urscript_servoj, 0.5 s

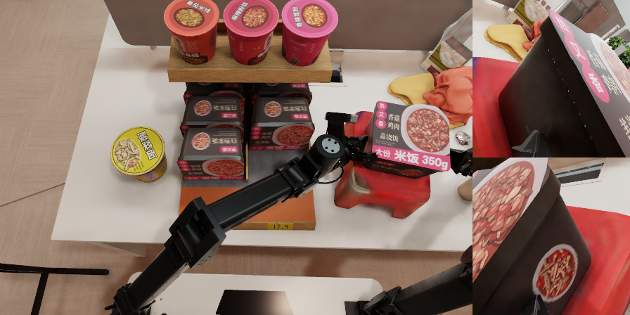R joints -45 111 96 -73 -68 -53, 381 -446 195, 64 65 -41, 40 -74 -54, 0. L joints -53 137 114 11 1 -42, 410 -266 189, 55 -81 -21, -50 -52 69, 0. Camera 60 46 873, 39 1 -92, 3 -100 0
servoj([-0.7785, 1.9351, 1.6802, -1.2678, -1.1883, -0.9165]) # right
rq_move(255) # right
servoj([-0.9171, 2.3937, 1.9931, 0.1960, 0.0140, -0.7304]) # left
rq_move(255) # left

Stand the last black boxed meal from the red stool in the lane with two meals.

servoj([-0.6967, 1.6962, 1.5048, -1.1659, -1.3094, -0.9046]) # right
servoj([-0.8956, 2.1465, 1.6371, 0.4993, 0.2210, -0.5948]) # left
